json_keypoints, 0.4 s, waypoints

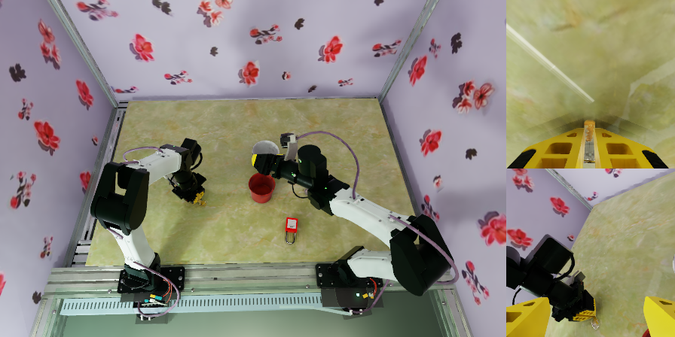R 305 -42 211, 59 76 -27, 43 -59 -69, 65. L 269 186 13, -11 -14 -98, 77 -64 0, 6. Camera -162 -8 947, 51 -1 -86, -2 -100 0
{"right": {"points": [233.9, -132.4, 243.5, 287.3, -16.9, 239.7, 323.3, -66.4, 181.4]}, "left": {"points": [282.8, 202.4, 131.0, 279.2, 177.8, 12.9, 259.2, 194.6, 12.9]}}

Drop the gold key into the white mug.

{"right": {"points": [235.5, -129.7, 243.1, 297.1, -25.4, 226.5, 317.1, -53.0, 194.0]}, "left": {"points": [283.3, 197.6, 160.3, 280.4, 171.6, 42.8, 264.9, 184.2, 42.1]}}
